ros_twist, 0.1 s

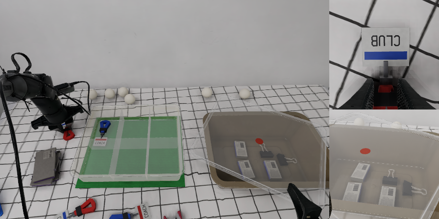R 177 -274 145, 94 10 -33, 12 -99 3, 100. L 441 362 17, 19 9 -98, 46 -89 0, 20. Camera 13 18 546, 69 2 -73, 0 -100 -3

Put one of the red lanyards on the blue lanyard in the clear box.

right_twist: {linear: {x: 0.000, y: 0.000, z: 0.000}, angular: {x: 0.00, y: 0.00, z: 0.00}}
right_gripper: {position: 0.100}
left_twist: {linear: {x: 0.003, y: -0.003, z: 0.048}, angular: {x: 0.00, y: 0.00, z: 0.00}}
left_gripper: {position: 0.013}
